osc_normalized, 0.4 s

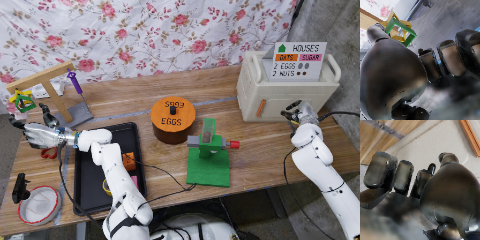R 573 -426 159, 70 23 -67, -32 95 -1, 15, tips 3 -159 236, 4 -183 237, 9 -149 145, 31 -153 139, 49 -153 126. L 654 550 243, 89 45 -1, -45 89 2, 81, tips -42 127 229, -44 224 226, -17 158 128, 3 162 122, 21 171 111. Camera 48 100 885, 60 -10 -80, -16 -99 0

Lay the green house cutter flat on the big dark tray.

[0.000, 0.000, 0.000, 0.000, 0.000, 0.000, 0.69, 0.000, 0.000, 0.000, 0.000, 0.000, 0.000, 0.000, 0.000, 0.000, 0.000, 0.000, 0.000, 0.000, 0.000, 0.000, 0.096, 0.056, 0.006, 0.001, -0.010, -0.003, 0.15, 0.034, 0.091, -0.001, 0.041, -0.101, 0.004, 0.000, 0.000, 0.000, 0.000, 0.000, 0.000, 0.000, 0.000, 0.000]
